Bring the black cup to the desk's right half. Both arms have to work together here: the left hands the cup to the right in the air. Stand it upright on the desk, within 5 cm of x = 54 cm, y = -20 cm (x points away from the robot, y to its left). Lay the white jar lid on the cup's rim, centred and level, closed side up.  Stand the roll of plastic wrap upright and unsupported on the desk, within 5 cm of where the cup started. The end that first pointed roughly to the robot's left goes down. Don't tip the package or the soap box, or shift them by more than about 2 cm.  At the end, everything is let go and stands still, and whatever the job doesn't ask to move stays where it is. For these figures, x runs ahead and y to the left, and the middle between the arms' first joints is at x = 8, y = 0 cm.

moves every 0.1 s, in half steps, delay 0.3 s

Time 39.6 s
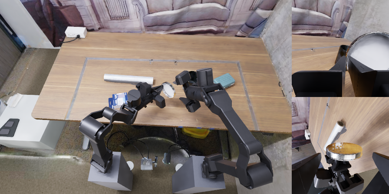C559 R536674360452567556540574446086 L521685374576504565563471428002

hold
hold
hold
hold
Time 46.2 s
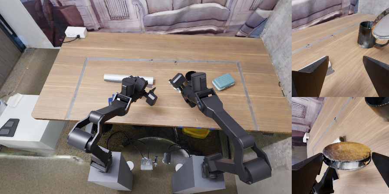C559 R539682371465559573562573471082 L506691381563538568572507431057

R517504511517498483500 L477510519499498526500
R508502508511498489500 L487508513499500516500
R508502508510498492500 L487508513499500516500
R512502509513498489500 L483508517499502520500
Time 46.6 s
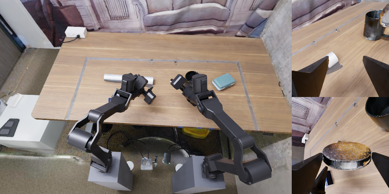C559 R541683373468556577568570478082 L503693383556546569570517431057

R515504511517498485500 L477510521499502524500
R508504508509500490500 L487510511499502516500
R508502506509498490500 L487508511499502514500
R512500509513498487500 L483510515497504518500
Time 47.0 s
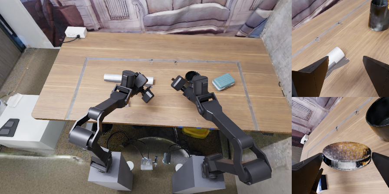C559 R543683374471551581574566485082 L500694386551554568567526430057

R515504511515498485500 L477510519495504524500
R508502508510498492500 L487506513497502516500
R508504508509498490500 L487506513497504514500
R512504509513498487500 L481508517497506518500
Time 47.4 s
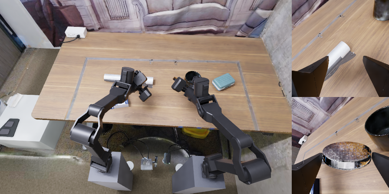C559 R545683376474546585579560492082 L497696389545560566561532428057

R515506511517498483500 L477510519495508522500
R510504507510500492500 L487506513497504514500
R510504507510500492500 L487508513495506514500
R512504509513498487500 L483510515493508518500
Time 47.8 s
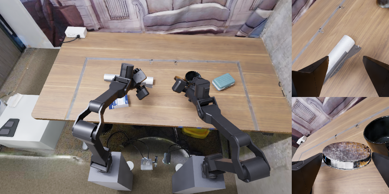C559 R547684378476540588584554498082 L493698392540567562554537425057

R515504511517498483500 L479512519493510522500
R508502506510498492500 L487508511497506512500
R508502506510498492500 L487506511495506512500
R512504509513498487500 L481510515491510516500
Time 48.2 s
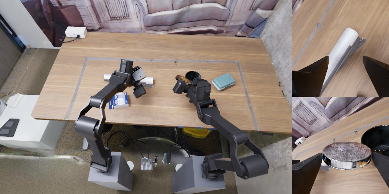C559 R550685380478534591588547504082 L490699395535574557546540420057

R515504511515498483500 L479510519489514521500
R508502508510498492500 L485506511495508512500
R506504506510498492500 L487506511495508512500
R510504507513498487500 L483510515491512514500
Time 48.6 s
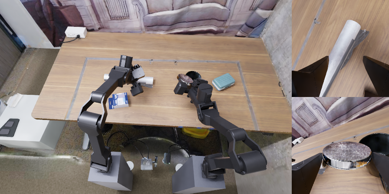C559 R552685382480528594592539508082 L487701397530580551536540416057

R515506511515498483500 L479510519487514519500
R508502508510498492500 L485508513493508512500
R510506507510498492500 L487506511493508512500
R515504511513498487500 L483510513489512515500
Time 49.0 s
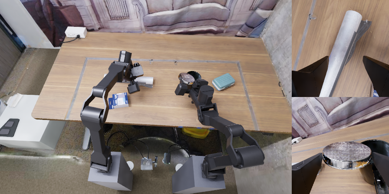C559 R554686384480522596594531513082 L484703400526586544525538411057

R519504513515498485500 L479510517489516519500
R510504509509498490500 L485508513493510512500
R512504509508498494500 L489506511495508510500
R515506511508498492500 L488506509493508510500
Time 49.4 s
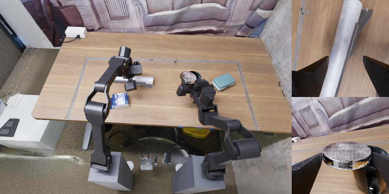C559 R557687386480515597596522516082 L480704402521591536515533407057

R515504513510498492500 L487504511493508510500
R513504511510498492500 L487506511495506510500
R512502509508498494500 L490506508495506510500
R510500509508498494500 L490504506494506508500
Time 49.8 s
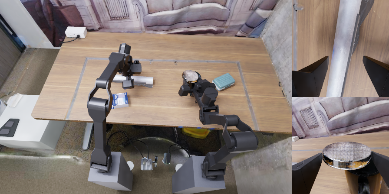C559 R560688388480511597597515518082 L478706405516594530506529405057

R504500506 L494504504496504504500
R504500506504500496500 L496502504498504504500
R506502506 L494504504498504504500
R508500506504500496500 L492502504496504506500
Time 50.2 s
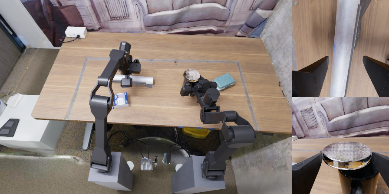C559 R563689390479506598597510520082 L476706406512596526500526403057

R506502506506498496500 L494502504496504506500
R506502506506498496500 L494502504496502504500
R506502506 L494504504498502504500
R506502506502500498500 L494504504498504504500
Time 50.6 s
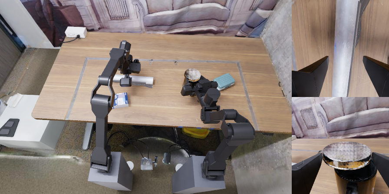C559 R564689391479505598598507520082 L475707407510597524497524403057

R506502506504500496500 L494502504498504504500
R506500506504498496500 L494502504496504504500
R508502506504498496500 L494502504496504504500
R506500506 L494502504498502506500
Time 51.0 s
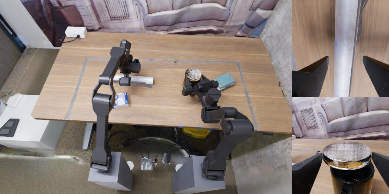C559 R565690392479503598598505521082 L474707408508597522494522403057

R506502506504500498500 L496502504498502506500
R506500506504500498500 L494502504496504504500
R504502504 L496502502
hold
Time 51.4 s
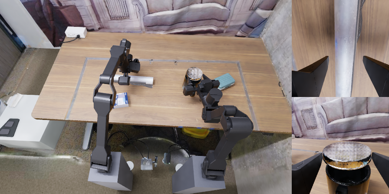C559 R567690394478501598598502522082 L473708409505598520491520402057

hold
hold
hold
R500506500
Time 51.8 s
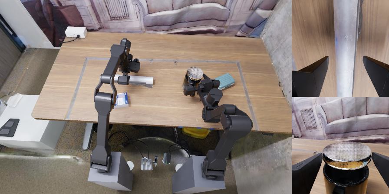C559 R568690394478500598598500522082 L472708409504598518489518402057

R500516498502498498500
R500520498
R498522498
R498520498
R500520498
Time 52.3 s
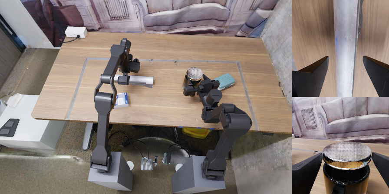C559 R567692394477499597597500523082 L472708409504598518489518402057

R500512498
R500504498
hold
hold
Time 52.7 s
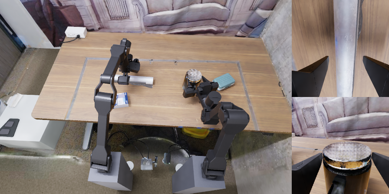C559 R567695394477499597597499523082 L472708409504598518489518402057

R500502500500500500514
R500500500500500500505
hold
hold
hold
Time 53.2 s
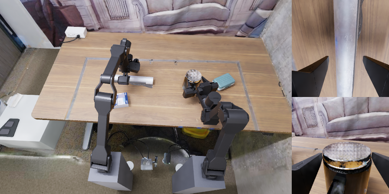C559 R567696394477499597597499523084 L472708409504598518489518402057

hold
R501494490
R505488480500504500500
R507484476
R505482476500504500500
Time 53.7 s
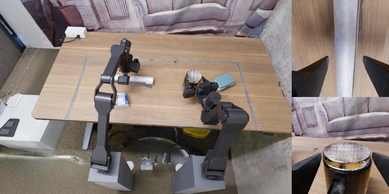C559 R567695393477499597597499523085 L472708409504598518489518402057

R507484478
R505486480500504500500
R505486480
R505484478500504500500
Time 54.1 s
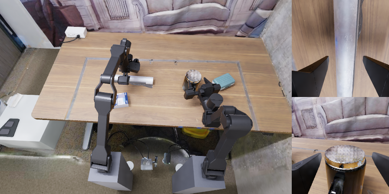C559 R568692389479499598598499521085 L472708409504598518489518402057

R507482478
R505484478500504500500
R507482476500504500500
R505484480500504500500
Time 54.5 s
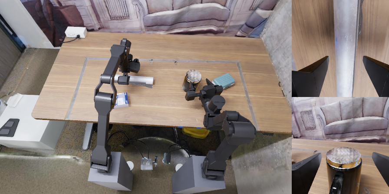C559 R569689385482499598598499518085 L472708409504598518489518402057

R503494490
hold
hold
hold
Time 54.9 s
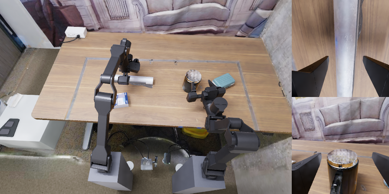C559 R571685381484499599599499516085 L472708409504598518489518402057

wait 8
L502510502
L500522506
L502532506
L502532506
L502520502
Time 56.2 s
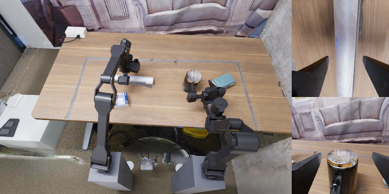C559 R571685381484499599599499516085 L472709409504598518489519402057

L502520502500498500500
L502526504
L502532504
L504530504
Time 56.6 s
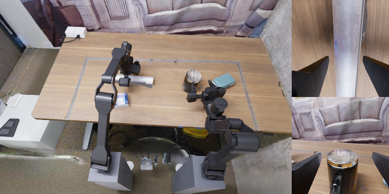C559 R571685381484499599599499516085 L473714410504598518489519402057

L504520502
L502510500500500500460
L500502500500500500460
L500500500500500500460
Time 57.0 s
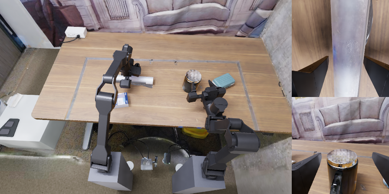C559 R571685381484499599599499516085 L473720411504598518490519402057

L500500500500500500460
L500500500500500500460
L498500500500500500460
L496490496
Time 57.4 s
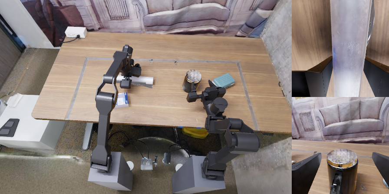C559 R571685381484499599599499516085 L473720411504598519490519402042

L494480490502498500490
L491474488
L491470488502496500490
L491472488
L491472488502498500490
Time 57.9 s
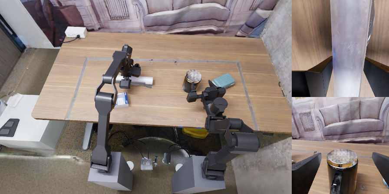C559 R571685381484499599599499516085 L473718410504598519491519402042

L489474489502498498490
L494482492
L490484497504496498490
L482484495506492498490
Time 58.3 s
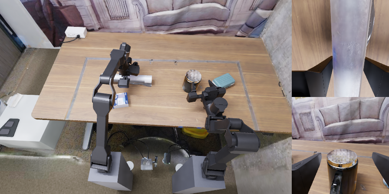C559 R571685381484499599599499516085 L471713408504598520493520402042

L478480495506492498490
L478480495506492496490
L476480493506492496490
L478480495506492498490
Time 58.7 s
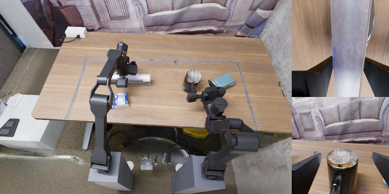C559 R571685381484499599599499516085 L468709407505597523496523403042

L478480495506492498490
L480482495506492498490
L480484495506492498490
L480482495504492498490
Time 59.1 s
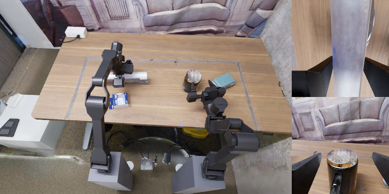C559 R571685381484499599599499516085 L464706406505596527502527404042

L478482495504492496490
L478480495506492496490
L478480493506492496490
L478480495506492498490
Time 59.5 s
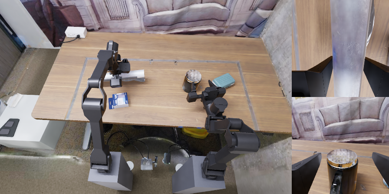C559 R571685381484499599599499516085 L459702405505595530508530405042

L478480495506492498490
L482484495506494498490
L480484495506494496490
L480482495506494496490
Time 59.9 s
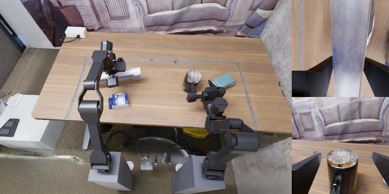C559 R571685381484499599599499516085 L455699404506594534514533407042

L478480495506492498490
L476480495506492498490
L480480495506492496490
L478480493506492496490
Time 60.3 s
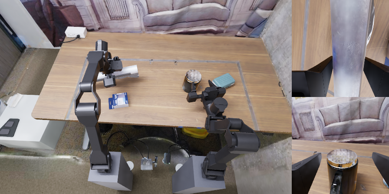C559 R571685381484499599599499516085 L451695403506592538519536409042

L476480495506492498490
L480482495506492498490
L480482495506492498490
L480484495504492496490
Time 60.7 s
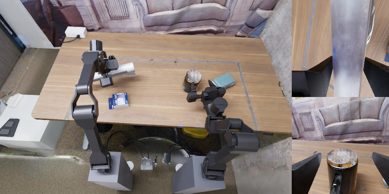C559 R571685381484499599599499516085 L446692402506591542525539411042

L478480495506492496490
L476478495506492498490
L478480495506492498490
L478480495506492498490
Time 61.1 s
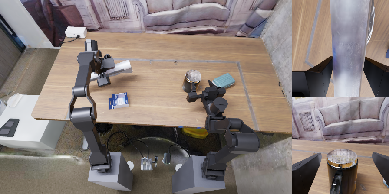C559 R571685381484499599599499516085 L442688401505589545531542414042

L480480495506492496490
L480482495506494496490
L490490499
L496498498
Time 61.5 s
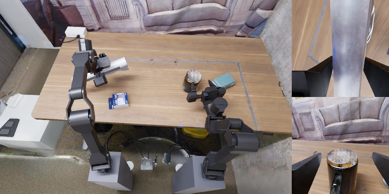C559 R571685381484499599599499516085 L437685400504587549536544418042

L500498500
hold
hold
hold
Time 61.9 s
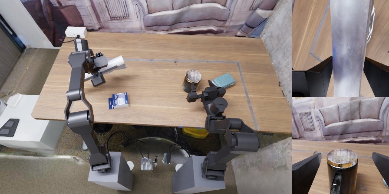C559 R571685381484499599599499516085 L435683399504586550539545420042

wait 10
L500500502
L498504504502496500490
L493504510506492498490
L489508515508488496490
L485508519512484495490
L481508521514480493490
L479510523516478491490
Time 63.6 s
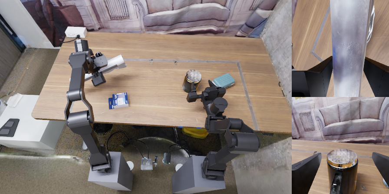C559 R571685381484499599599499516085 L435683401503585553542547422042

L477510523519476489490
L473512523521474489490
L471508521523472487490
L473504521527472485490
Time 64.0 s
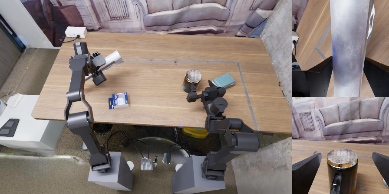C559 R571685381484499599599499516085 L431685405499579562554552434042

L469504518529472483490
L469504514529472483490
L470500508531472480490
L472498503533474478490
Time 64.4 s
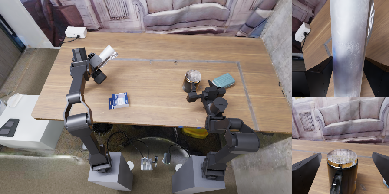C559 R571685381484499599599499516085 L426687410493567574570556456042

L474496499533476476490
L472492493535476476490
L473490487535476476490
L475488481535480476490
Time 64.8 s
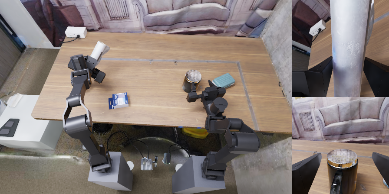C559 R571685381484499599599499516085 L420687411485551585583553483042

L479486477533482476490
L481486473533484478490
L482484469533486478490
L486484467533488480490
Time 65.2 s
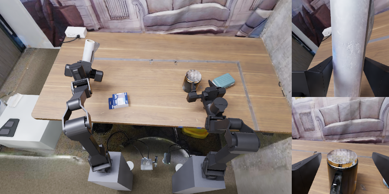C559 R571685381484499599599499516085 L415685409478533592592539508042

L486484465531490480490
L490484466527492481490
L492484468525494483490
L494486468521494487490
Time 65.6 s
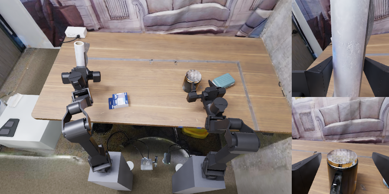C559 R571685381484499599599499516085 L411681403472515595594522525042

L497490472517496489490
L497492478516496491490
L499492484512498493490
L499496490506498496490
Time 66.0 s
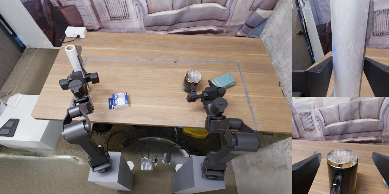C559 R571685381484499599599499516085 L410678397468502595595507532042

L498502496
hold
hold
hold
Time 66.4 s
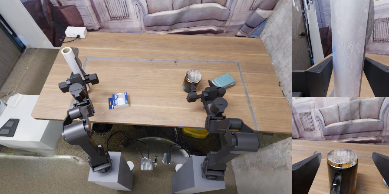C559 R571685381484499599599499516085 L410677394466497594594501534042

hold
L500514498
L502524500
L500520500
L500520500
L500524500
L500522500
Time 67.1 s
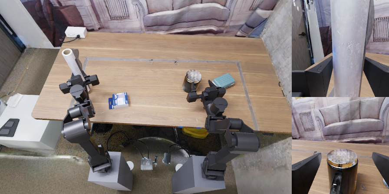C559 R571685381484499599599499516085 L410679394466497594594501534042

L500522500500502498490
L498526500
L498520500
L502508500
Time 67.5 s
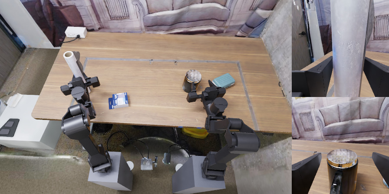C559 R571685381484499599599499516085 L410683394466497594594501534042

L502504500
hold
hold
L500504500500500500539
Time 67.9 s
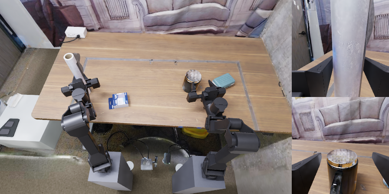C559 R571685381484499599599499516085 L409685394466496594594501534041

L500502500500500500539
L500504500500500500537
L500504500498500500516
hold
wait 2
